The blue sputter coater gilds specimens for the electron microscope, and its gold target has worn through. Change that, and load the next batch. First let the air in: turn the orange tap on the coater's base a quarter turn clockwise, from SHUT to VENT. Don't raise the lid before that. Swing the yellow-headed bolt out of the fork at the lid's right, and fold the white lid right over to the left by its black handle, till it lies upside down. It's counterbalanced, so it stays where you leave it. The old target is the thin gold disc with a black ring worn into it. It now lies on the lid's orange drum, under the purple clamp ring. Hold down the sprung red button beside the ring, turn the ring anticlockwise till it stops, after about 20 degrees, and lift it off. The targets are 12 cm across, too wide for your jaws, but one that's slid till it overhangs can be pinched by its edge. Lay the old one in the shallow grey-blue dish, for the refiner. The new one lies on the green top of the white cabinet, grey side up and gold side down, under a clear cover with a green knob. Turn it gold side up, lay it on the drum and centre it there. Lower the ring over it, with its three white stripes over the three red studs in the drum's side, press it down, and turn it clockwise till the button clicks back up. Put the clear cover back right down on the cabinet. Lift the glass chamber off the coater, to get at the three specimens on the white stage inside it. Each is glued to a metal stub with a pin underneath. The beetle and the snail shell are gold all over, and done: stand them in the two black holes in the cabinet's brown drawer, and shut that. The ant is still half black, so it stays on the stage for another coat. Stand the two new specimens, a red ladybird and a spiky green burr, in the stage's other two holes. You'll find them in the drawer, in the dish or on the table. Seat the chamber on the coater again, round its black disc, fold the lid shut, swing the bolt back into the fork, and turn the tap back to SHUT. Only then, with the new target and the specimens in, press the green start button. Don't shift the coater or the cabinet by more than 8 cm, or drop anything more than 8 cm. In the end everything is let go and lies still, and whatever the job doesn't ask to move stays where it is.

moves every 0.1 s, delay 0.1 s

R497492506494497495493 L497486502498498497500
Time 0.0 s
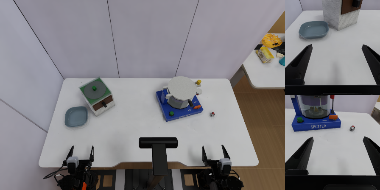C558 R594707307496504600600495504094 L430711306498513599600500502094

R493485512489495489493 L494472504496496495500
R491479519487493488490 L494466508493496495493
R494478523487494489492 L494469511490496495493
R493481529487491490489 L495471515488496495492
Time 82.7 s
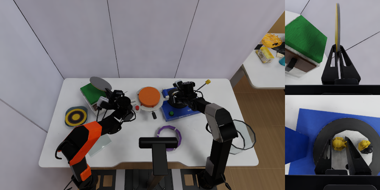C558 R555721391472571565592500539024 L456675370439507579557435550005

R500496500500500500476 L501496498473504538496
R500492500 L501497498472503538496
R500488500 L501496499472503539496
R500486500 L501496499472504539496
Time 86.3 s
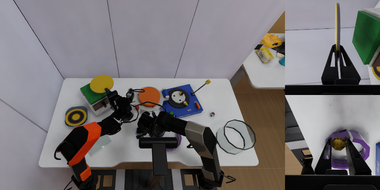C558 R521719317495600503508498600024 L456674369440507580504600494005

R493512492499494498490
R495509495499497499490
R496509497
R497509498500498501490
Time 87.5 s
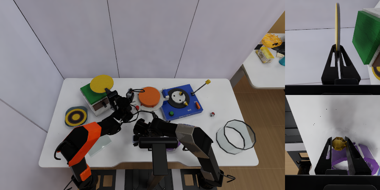C558 R518729313499600500499500600024 L456674369440507580504600494005

hold
hold
R499503500
R499506500
R500508500
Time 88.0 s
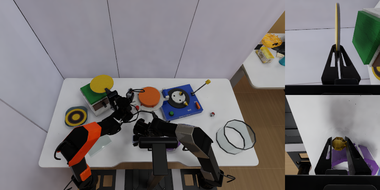C558 R518730313498600500499500600024 L456674369440507580504600494005

R501509499
R501507499
R500506500
R500507500
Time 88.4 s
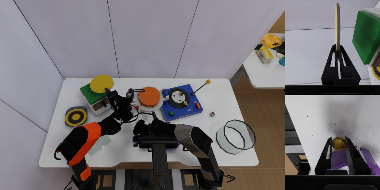C558 R518732313498600500499500600024 L456674369440507580504600494005

R500505500
R501503499
hold
hold
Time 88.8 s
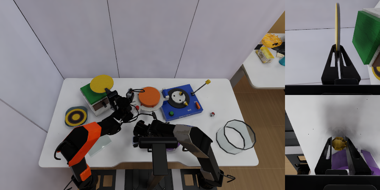C558 R518734313498600500498500600024 L456674369440507580504600494005

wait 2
R500500500500501500514
R500500500500501500508
R500500500500500500506
hold
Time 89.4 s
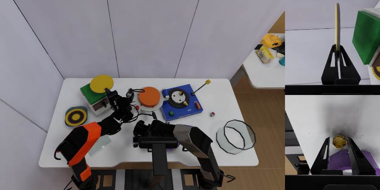C558 R518734313498600500498500600032 L456674369440507580504600494005

hold
hold
R500485500
R500471501
R505464505501507501500
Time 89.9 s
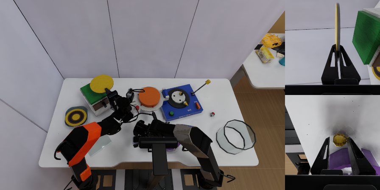C558 R518732313499600499498501600032 L456674369440507580504600494005

R511465509501514502500
R519471512501518501500
R523475514501520501500
R527483515501520501500 L513503497500504500496
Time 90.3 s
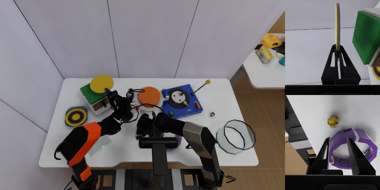C558 R523720316498600500518500598032 L456674369440507580504600494005

R529489516501520500500 L526505494500508500496
R533495516500521500500 L535508493499510500496
R534499516499521500500 L537510493499511501496
R535501516500520499500 L537510493499511501496
